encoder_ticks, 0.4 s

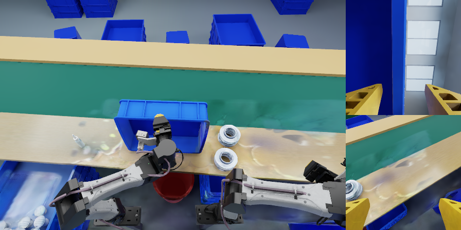R joints -105 80 103 -84 -54 -53, 62 -517 377, 71 -49 -51, -58 -81 -3, 82. L joints -60 75 52 20 -71 -93, 300 26 332, 98 19 0, 0 2 100, 50. Camera -116 -24 974, 57 -1 -82, -2 -100 -1
853,2959,3225,1091,1439,1446,82,1363,2896,2645,2278,1243,992,50

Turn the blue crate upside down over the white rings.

853,2959,3225,1091,1439,1446,82,1394,2928,2655,2301,1295,1010,50
